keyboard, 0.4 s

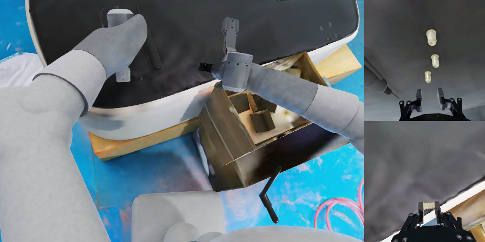R 203 642 446, -3 81 59, 100 6 -3, 19. L -109 626 545, -16 74 65, -98 -3 -21, 28. Camera 1486, 16 92 35, 99 -17 0

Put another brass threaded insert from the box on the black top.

R> a42 f35 w7 i4 e8 j3 x19 L> x1
